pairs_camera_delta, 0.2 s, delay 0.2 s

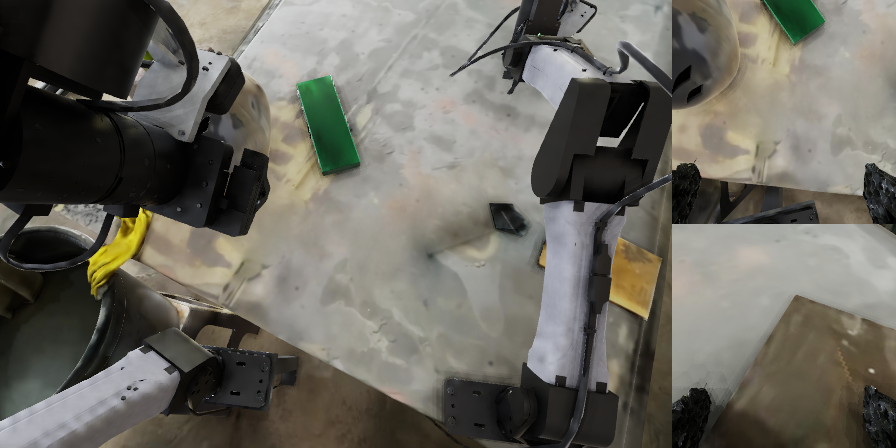R 447 -353 686, 69 -34 64, 65 69 -33, 88. L -116 -45 329, 20 -4 98, 93 31 -18, 93. Camera 552, -6 -37 -93

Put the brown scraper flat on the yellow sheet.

R: position x=+3 y=+11 z=+20 rotation rx=-1.7 ry=-0.6 rz=-0.2 grip=-1 | L: position x=+0 y=+0 z=+0 rotation rx=+0.0 ry=+0.0 rz=+0.0 grip=+1
